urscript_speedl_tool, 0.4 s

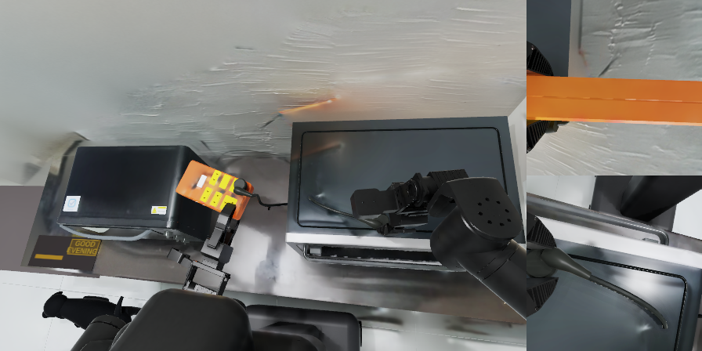R 85 830 165, -31 95 -4, -11 0 99, 29. L -286 895 227, 35 0 94, 0 -100 1, 40. Camera 1215, -21 92 33, 97 22 0

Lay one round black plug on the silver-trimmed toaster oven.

speedl(in_tool([-0.011, -0.001, 0.027, 0.00, 0.00, 0.00]), a=5) # right
rq_move(255) # right
speedl(in_tool([0.000, 0.000, 0.000, 0.00, 0.00, 0.00]), a=5) # left
rq_move(255) # left
